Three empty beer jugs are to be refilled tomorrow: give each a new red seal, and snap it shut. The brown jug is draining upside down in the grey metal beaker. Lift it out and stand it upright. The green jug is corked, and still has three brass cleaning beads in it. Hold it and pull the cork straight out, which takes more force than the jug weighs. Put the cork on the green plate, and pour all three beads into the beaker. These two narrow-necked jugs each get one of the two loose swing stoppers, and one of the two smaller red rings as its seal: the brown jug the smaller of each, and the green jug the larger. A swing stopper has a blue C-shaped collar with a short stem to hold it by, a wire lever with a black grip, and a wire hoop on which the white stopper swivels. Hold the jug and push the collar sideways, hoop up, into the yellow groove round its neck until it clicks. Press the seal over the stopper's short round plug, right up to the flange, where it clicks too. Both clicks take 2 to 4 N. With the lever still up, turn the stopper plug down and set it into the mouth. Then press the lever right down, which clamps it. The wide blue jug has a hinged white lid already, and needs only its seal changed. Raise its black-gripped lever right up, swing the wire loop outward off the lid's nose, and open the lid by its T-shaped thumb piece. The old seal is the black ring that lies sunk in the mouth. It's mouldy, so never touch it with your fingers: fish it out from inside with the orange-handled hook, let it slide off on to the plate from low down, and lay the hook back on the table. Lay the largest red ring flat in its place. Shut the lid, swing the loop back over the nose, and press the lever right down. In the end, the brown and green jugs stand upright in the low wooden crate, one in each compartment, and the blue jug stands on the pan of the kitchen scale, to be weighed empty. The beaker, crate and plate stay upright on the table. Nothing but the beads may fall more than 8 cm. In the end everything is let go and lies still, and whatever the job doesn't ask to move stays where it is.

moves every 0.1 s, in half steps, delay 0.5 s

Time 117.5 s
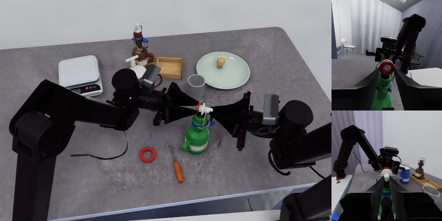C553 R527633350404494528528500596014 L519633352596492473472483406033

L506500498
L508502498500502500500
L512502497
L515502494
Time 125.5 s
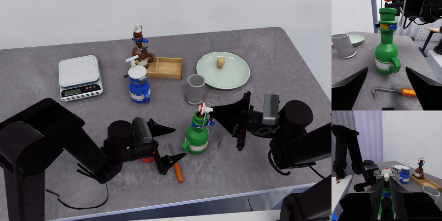C553 R527633350404494528528500596014 L508667348590525535537497407087

L501496498
L501496498
hold
hold
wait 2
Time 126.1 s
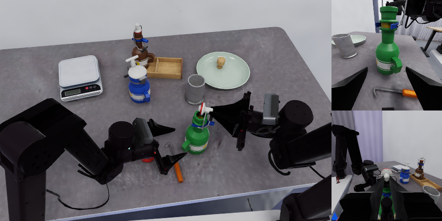C553 R527633350404494528528500596014 L509667348590525535537498407087

L506500500
L511502503
L526506509
L535510515500498500500
L545512518
L547512520
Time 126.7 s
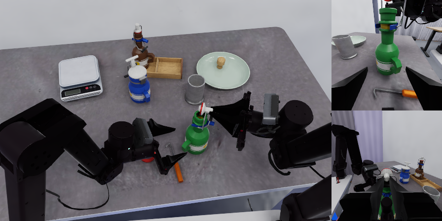C553 R527633350404494528528500596014 L509666348591524535536499407087

L538510518
L525512514
L515512510
L512510507
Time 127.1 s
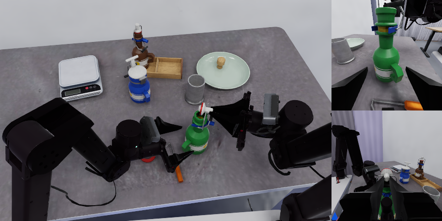C553 R527633350404494528528500596014 L516666350591522535535501406087

L506510505497498503460
L499510504497498503460
L497510503498498501460
L498508501496498501460
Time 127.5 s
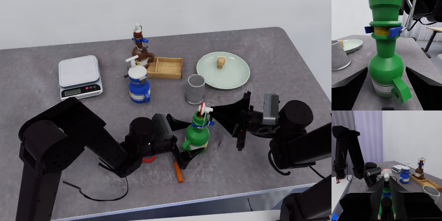C553 R527633350404494528528500596014 L522667352591522535536501407087

L498508501496498501460
L498510501497498503460
L498508501
L498508501
